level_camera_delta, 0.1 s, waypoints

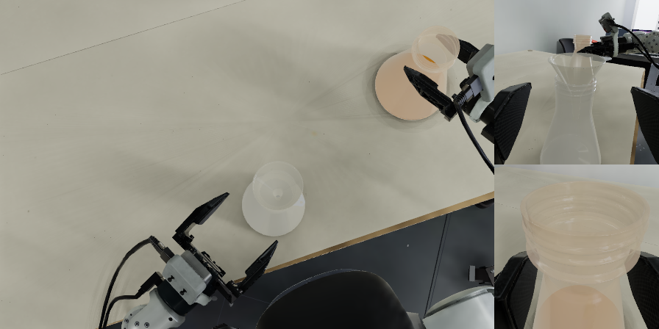R 235 817 336, -69 19 70, 71 1 70, 59. L -1 797 113, 71 -16 68, 69 -1 -72, 78. Camera 933, 0 97 23, 100 0 0

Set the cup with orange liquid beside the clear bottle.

R499500500500500500495 L500500501500501500502
